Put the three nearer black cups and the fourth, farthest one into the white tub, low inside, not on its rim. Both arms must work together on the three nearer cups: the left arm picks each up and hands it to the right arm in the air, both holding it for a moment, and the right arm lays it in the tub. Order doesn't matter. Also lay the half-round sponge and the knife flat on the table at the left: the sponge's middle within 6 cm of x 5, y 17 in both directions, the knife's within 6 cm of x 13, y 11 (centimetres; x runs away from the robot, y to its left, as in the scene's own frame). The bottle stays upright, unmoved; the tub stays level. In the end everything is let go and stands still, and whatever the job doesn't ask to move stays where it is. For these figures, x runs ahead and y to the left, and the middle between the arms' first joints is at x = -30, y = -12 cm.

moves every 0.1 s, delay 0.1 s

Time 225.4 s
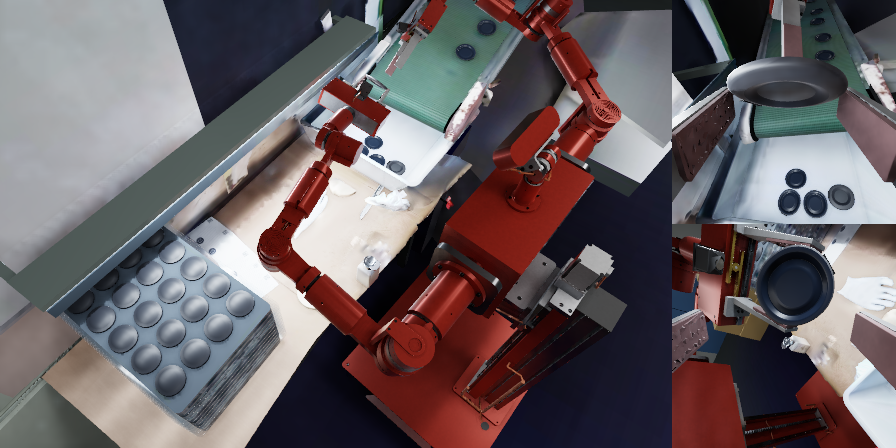C557 R537710500447548430486576563093e635700534 L528718496542529586584523451066e471708367

R498505496 L502502498
R498504497 L503502498498500501490
R498504497 L502502498498499502490
R498504497 L502501498498499502490
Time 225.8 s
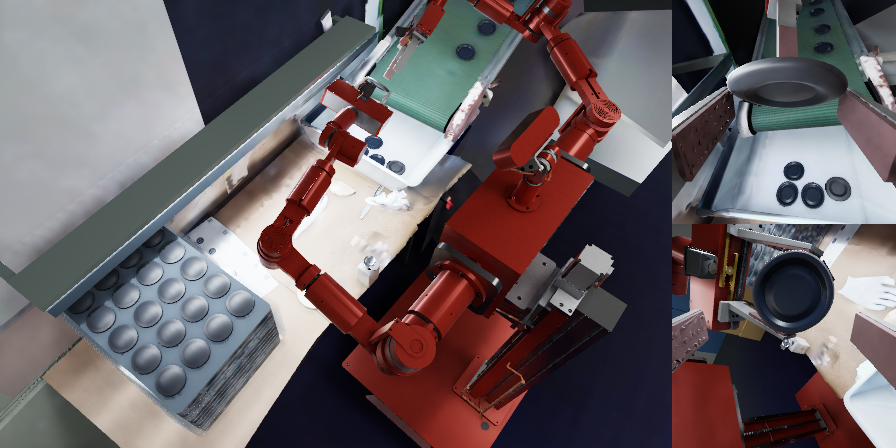C557 R536712498447548430486576563093e635701534 L530720495541532585584523451066e472705367

R499503498 L502502498
R499503498 L502502498498500501490
R499503498 L502502499
R499503498 L502501499499500501490
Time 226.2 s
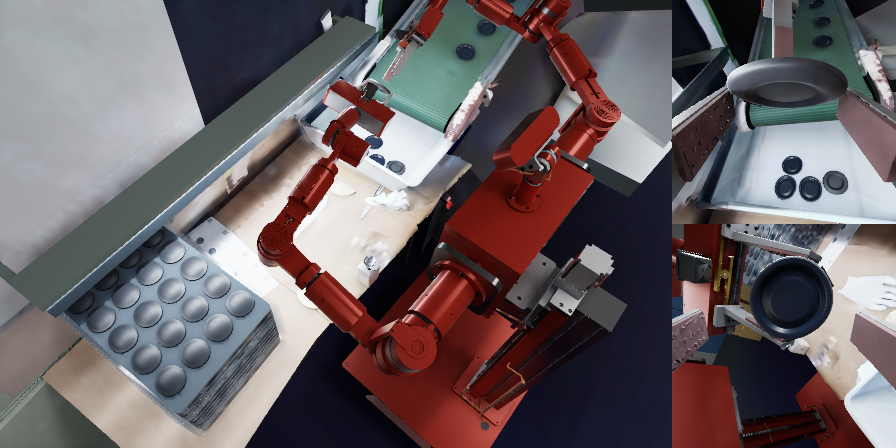C557 R536713498447548430486576563093e635702534 L530720494540535585584523451066e472703367

R499502499 L501501499
R499501499 L501501499499500501490
R499501499
R499502499 L501501499499499500490
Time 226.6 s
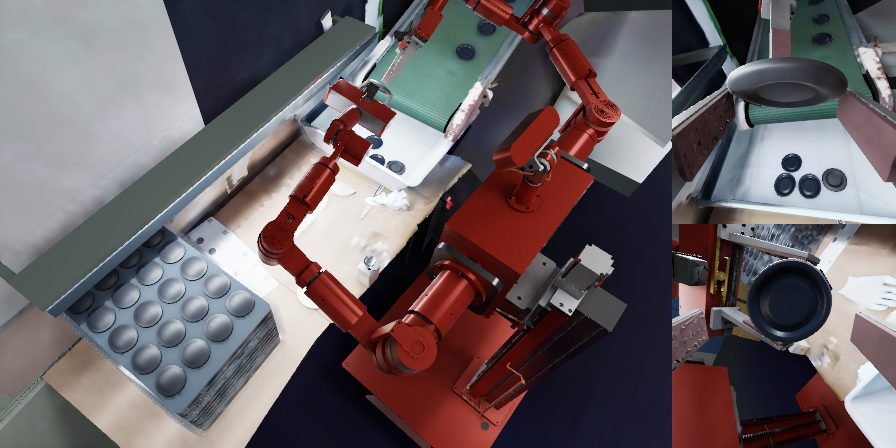C557 R536714497447548430486576563093e635702534 L531721494539536584584524451066e473702368

R499502498 L501501499
R499502498 L501500499499500501490
R499502499 L501501499
R499502499 L502501499499500501490
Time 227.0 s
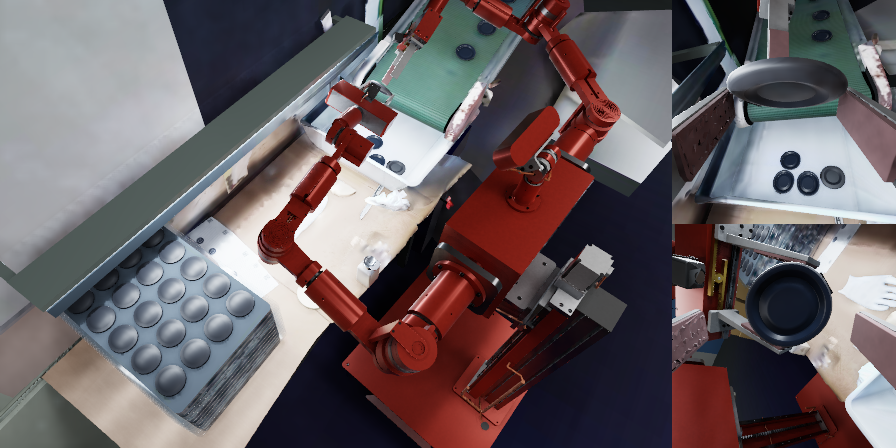C557 R535715497447548430486576563093e635703534 L531721493539538584584523451066e473701368

R499502498 L501501499
R500502498 L501501499499500501490
R500502499
L501500499499499500490
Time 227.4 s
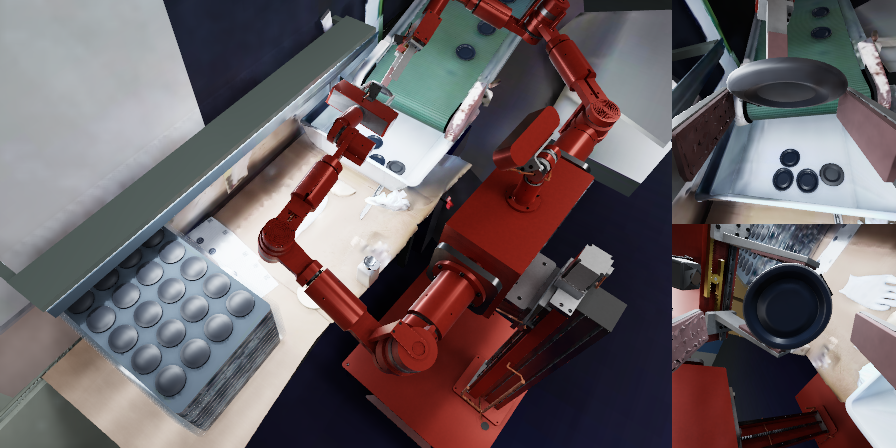C557 R535716496447548430486576563093e635703535 L532721493538539584584524451066e474700368

hold
hold
hold
hold
